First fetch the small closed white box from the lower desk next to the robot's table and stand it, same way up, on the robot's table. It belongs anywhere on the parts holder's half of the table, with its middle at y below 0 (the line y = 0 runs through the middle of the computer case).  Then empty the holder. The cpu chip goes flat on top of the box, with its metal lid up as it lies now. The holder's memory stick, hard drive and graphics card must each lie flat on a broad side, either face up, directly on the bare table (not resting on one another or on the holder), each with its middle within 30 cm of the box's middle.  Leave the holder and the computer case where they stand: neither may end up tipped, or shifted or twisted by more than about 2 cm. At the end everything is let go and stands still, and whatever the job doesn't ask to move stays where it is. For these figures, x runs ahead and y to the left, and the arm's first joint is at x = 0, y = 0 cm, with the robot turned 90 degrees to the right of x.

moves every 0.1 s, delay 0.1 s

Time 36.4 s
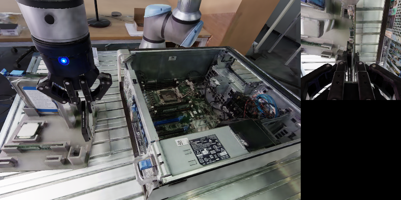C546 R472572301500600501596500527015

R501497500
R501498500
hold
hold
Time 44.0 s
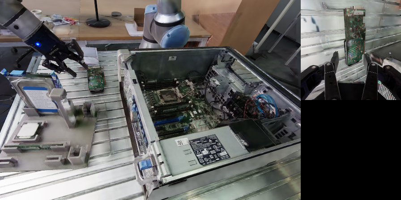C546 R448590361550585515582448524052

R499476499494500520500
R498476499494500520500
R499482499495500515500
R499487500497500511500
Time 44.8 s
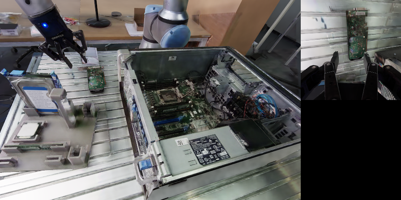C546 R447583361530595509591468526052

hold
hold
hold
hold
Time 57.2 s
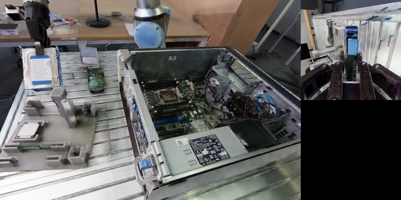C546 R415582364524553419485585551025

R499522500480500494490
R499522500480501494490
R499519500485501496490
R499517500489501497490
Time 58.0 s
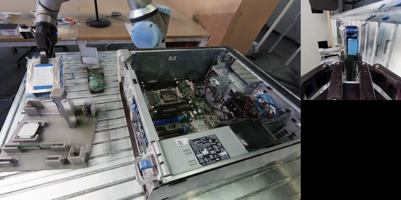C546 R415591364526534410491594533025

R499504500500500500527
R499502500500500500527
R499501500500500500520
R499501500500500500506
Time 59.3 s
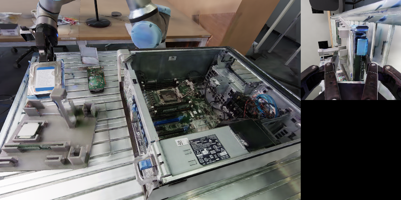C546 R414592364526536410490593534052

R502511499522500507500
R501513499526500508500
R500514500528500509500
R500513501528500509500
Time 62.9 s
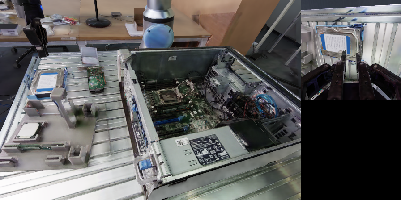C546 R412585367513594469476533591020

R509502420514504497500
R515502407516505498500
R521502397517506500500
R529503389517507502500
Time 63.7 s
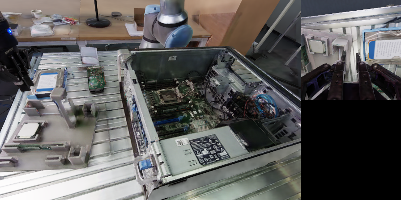C546 R424586318509599493485509598020

R559503400509507508500
R557503414507506508500
R550502430505505507500
R539502449503504505500
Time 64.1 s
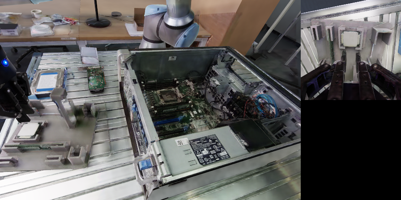C546 R437587297502600499489501599020

R526502467502503503500
R516501481
R508501490
R504501495
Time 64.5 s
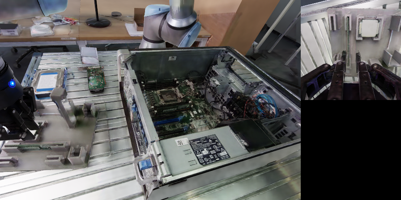C546 R442587291500600500491500600020

R502501498
R501501499
hold
hold
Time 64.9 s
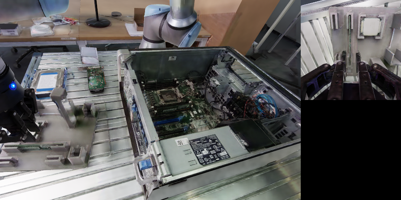C546 R442587290500600500492500600020

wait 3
R500506500
R500512500
R500517500
R500521500
R500523501
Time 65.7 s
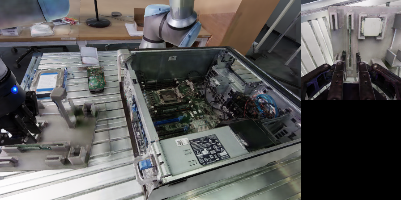C546 R442590290500600500492500600020

R500524501
R500523501
R500523501
R500520500
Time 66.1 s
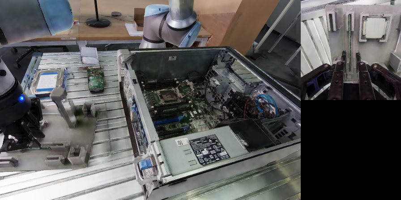C546 R442595290500600500492500600020

R500517500
R500512500500500500480
R500508501500500500480
R500505501500500500480
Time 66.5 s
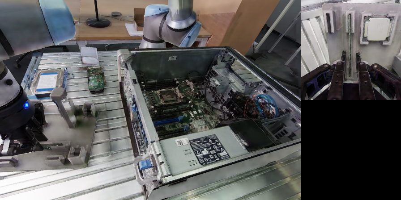C546 R442599290500600500492500600013

R500503501
R500502501500500500493
hold
hold
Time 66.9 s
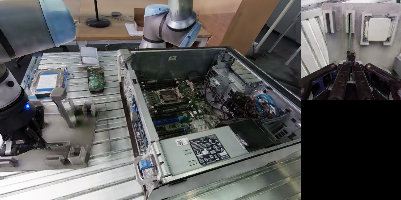C546 R442599290500600500492500600001

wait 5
R500496501
R500491501
R500486501
R500481501
R499477499
R499476499
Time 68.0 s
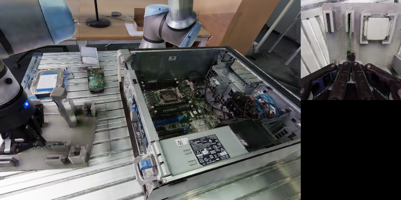C546 R442596290501600501492499600001

R497476499
R496476499
R493477499
R491477499
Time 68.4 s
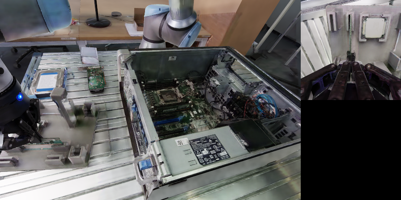C546 R442591290501600501492499600001

R489478499
R488479499
R487479499
R486480499
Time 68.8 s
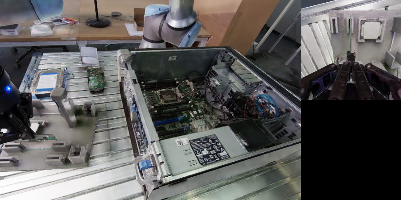C546 R439586290501600501492499600001

R489484499
R492488499
R495492499
R497495499
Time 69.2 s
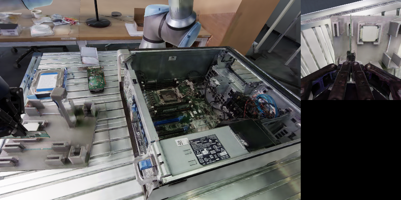C546 R437584290501600501492499600001

R499496500
R500498500
hold
hold
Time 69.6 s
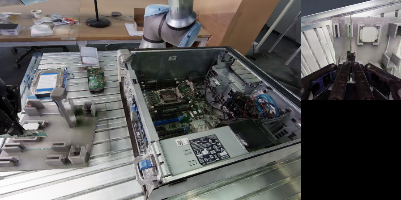C546 R436583290500600500492500600001

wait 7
R497500503
R489501513500499499499
R478502528499498498499
R464502547498497496499
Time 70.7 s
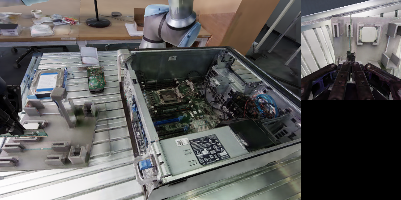C546 R435583291501600500491500600001

R453503566497496495499
R445504585495495494499
R441504602494494493499
R442505615492494493499
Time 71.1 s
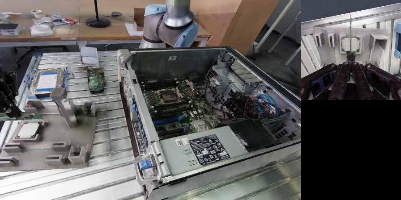C546 R422584312506600497487504599001

R457504592493495494499
R461504598492495495499
R467505604490495496499
R470506615488494496499
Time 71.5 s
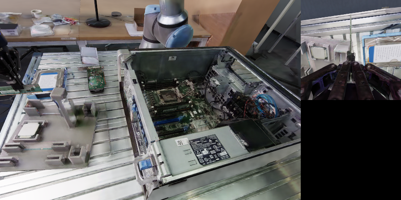C546 R412586336511599491483511598001

R476506621486494498499
R483506621485494499499
R491506614485495501499
R498506604485495503499
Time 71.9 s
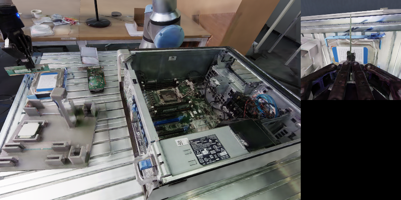C546 R407587365513597480479523595001

R503506591486496504499
R506505577488497505499
R507504561490498504499
R506503543493498504499
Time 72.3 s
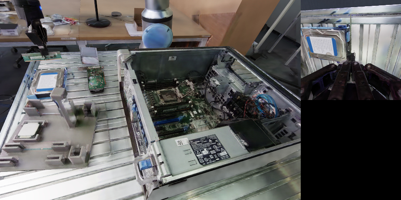C546 R408589383511595471475531592001

R504502527496499502499
R502501515
R501500508
R500499504
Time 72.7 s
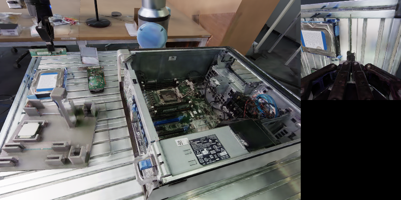C546 R409589390510594468474534590001

R500499502
hold
hold
hold
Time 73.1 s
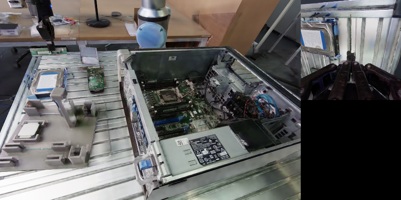C546 R410589390510594467474534590001

hold
R500505500496500499499
R499511501492500498499
R499516502488500497499
R500520502485500496499
R500522502484500495499
R500522502483500495499
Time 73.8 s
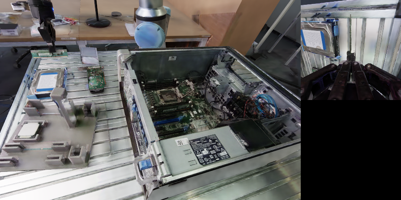C546 R409593390513589456475546585001

R500521502485500495499
R500520502487500496499
R499518502491500497499
R499516501494500498499
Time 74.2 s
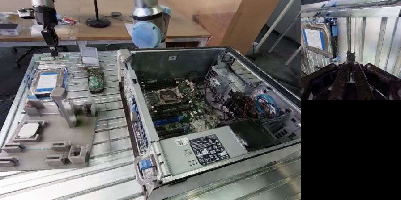C546 R409598391516583447477556580001

R499511501497500499514
R499508500499500500514
R499505500499500500514
R500503500500500500514
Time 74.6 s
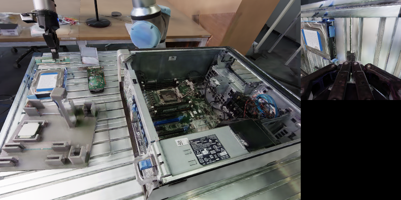C546 R409600391516582445477557579014

R500502500
hold
hold
hold
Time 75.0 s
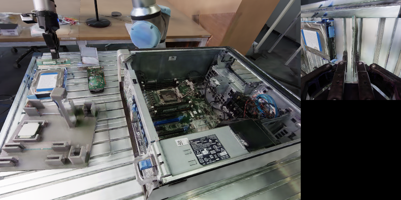C546 R409600391516582445477557579015

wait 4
R499500505
R497499511
R495499516
R494499520
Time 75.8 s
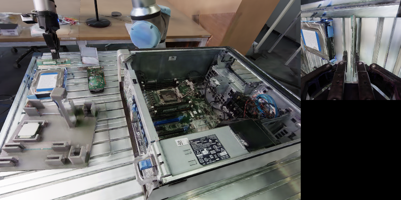C546 R409600393516582445477557579015

R494495520503500501500
R494492519507500502500
R495487515511501503540
R496482511515503504540
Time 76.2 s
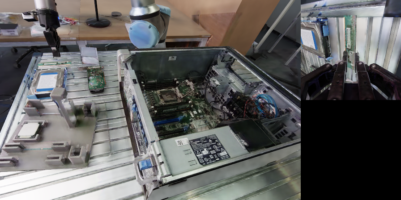C546 R408599397515585449477553581015

R497480506517510504540
R498479503518517503540
R499479500518522503528
R500478499517526503514
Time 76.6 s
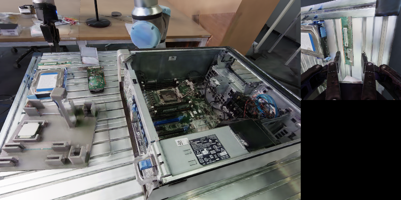C546 R407595399509591460483542589055

R500478498517528502500
R501478498517529502500
R500483498512522502500
R500488499508515502500
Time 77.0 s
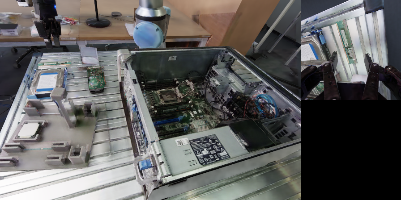C546 R407590398500596472504528596056

R500493499505509501500
R500496500502504501500
hold
hold
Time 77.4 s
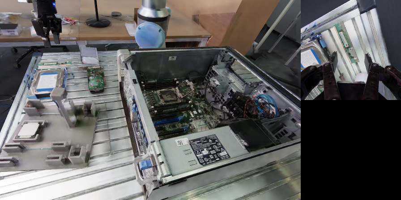C546 R407588398497597476511524596056

hold
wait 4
R500501499500501499500
R500500497
R499500493501504498500
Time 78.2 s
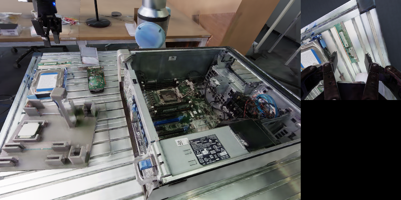C546 R407588398497597476511524596056

R498500488501506497500
R497500483502508496500
R496499477502510496500
R495499472502513495500
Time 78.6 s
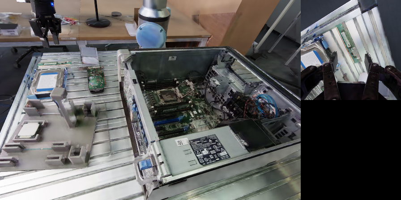C546 R406588395498597477517523596056

R495499467503515494500
R495499462503517493500
R495499457504519493500
R496499452505521493500
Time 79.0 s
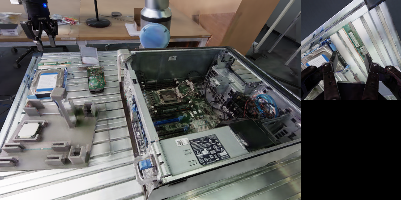C546 R405587387500598479530520593056

R497499448505522493500
R499499444506524493500
R501499440506525493500
R503499436506526494500
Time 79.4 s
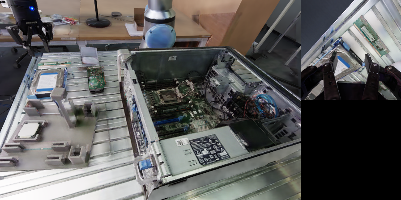C546 R404587374503599483548514586056

R506499433506527494500
R508500431507527495500
R511500429507528496500
R514500428507528496500
